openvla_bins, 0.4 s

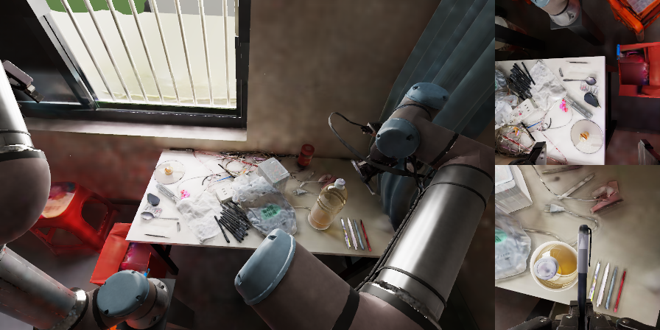R 390 42 713, -3 64 77, 98 -12 13, 8. L -601 -166 598, 31 58 75, -95 16 27, 88. Camera 938, 3 -64 -77

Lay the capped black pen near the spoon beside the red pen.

132 135 124 128 138 140 0 128 128 128 128 128 128 255
